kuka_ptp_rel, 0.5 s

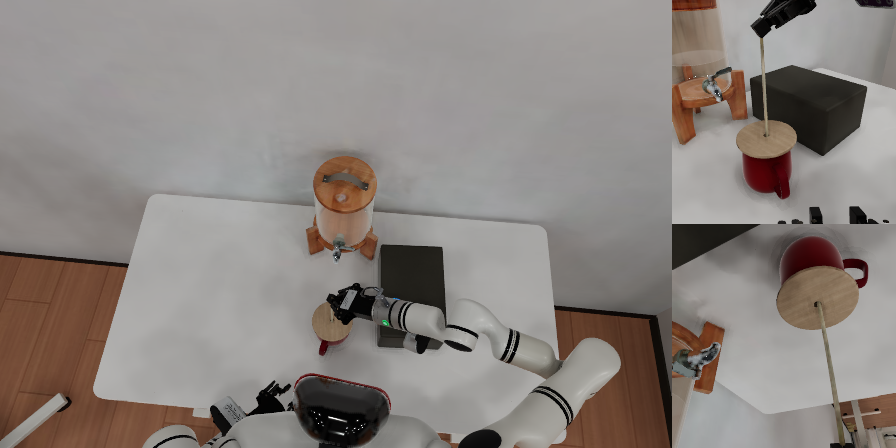R joints 39 70 -129 -120 65 35 189, 338 7 275, 35 73 -59, -90 44 1, 3. L joints 44 -76 144 121 29 11 -31, 149 102 157, 60 -61 -51, -71 -70 0, 28. Camera -12 -7 1361, 44 1 -90, 1 -100 0

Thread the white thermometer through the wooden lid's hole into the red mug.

R: PTP_REL {A1 -0.72, A2 0.81, A3 -0.79, A4 0.71, A5 -0.76, A6 -0.61, A7 -0.69}
R: GRIP(0.0)
L: GRIP(27.7)
